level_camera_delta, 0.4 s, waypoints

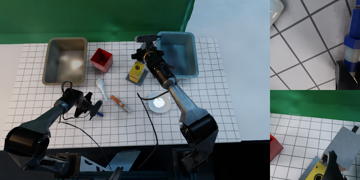R 55 660 431, -12 69 72, 99 1 15, 41. L -252 863 194, 0 100 0, -45 0 -89, 15. Camera 878, 1 94 33, 100 -1 0

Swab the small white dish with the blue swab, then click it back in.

R493488435490475503501 L500491500508497499485
